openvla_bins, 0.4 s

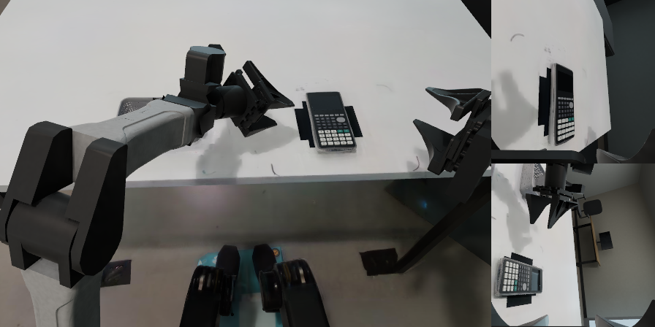R 295 -91 569, -70 -45 56, 7 -82 -57, 55. L 69 -99 701, 72 -21 66, 49 -52 -70, 60. Camera 614, 1 -60 -80

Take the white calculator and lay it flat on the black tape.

128 128 128 128 128 128 185 128 128 128 128 128 128 206
